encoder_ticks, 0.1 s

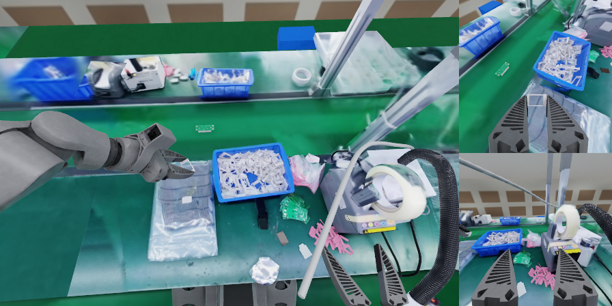R joints -159 5 8 -163 6 -4 7, 306 -255 160, 94 1 -34, 0 -100 -2, 119. L joints 19 62 46 -114 -40 70 -43, 542 165 103, 25 -42 -87, -84 -54 2, 50. Camera 306 36 651, 46 -1 -89, -1 -100 1
239,2103,2134,193,2118,2001,2129,119,2268,2756,2569,752,1590,2847,1558,50

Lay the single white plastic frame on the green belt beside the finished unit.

239,2103,2134,193,2118,2001,2129,119,2244,2706,2586,831,1617,2845,1575,44
